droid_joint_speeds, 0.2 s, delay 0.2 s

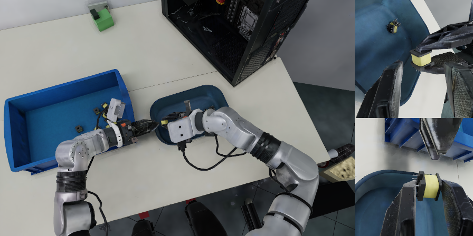R joints -62 -59 54 0 25 6 38, 353 -41 127, 38 73 -57, 83 0 55, 16. L joints -63 33 -19 32 -64 67 -39, 356 -2 136, 18 -94 -29, -54 -34 77, 33. Camera 118 -9 761, 35 -9 -93, -25 -97 0

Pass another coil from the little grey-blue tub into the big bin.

[0.01, 0.01, 0.00, 0.01, -0.01, 0.00, 0.00, 1.00, 0.00, 0.00, 0.00, 0.00, -0.01, 0.01, 0.01, 0.59]
